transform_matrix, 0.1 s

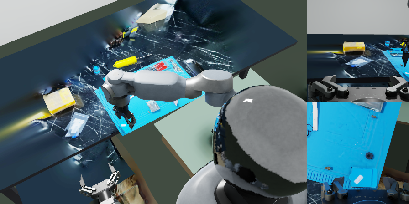R 572 -12 28, 1 -3 -100, -98 -20 -1, 75. L 418 207 113, 95 -14 -28, -14 -99 2, 103. Camera -57 269 1128, 48 -33 -81, -56 -83 0
right matrix: 0.203 -0.979 0.012 0.572 -0.979 -0.203 -0.026 -0.012 0.028 -0.006 -1.000 0.028; gripper: 0.075
left matrix: 0.279 -0.137 0.950 0.418 -0.015 -0.990 -0.138 0.207 0.960 0.024 -0.279 0.113; gripper: 0.103

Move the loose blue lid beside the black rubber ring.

right matrix: 0.197 -0.980 0.006 0.570 -0.980 -0.197 -0.016 -0.009 0.017 -0.002 -1.000 0.026; gripper: 0.076
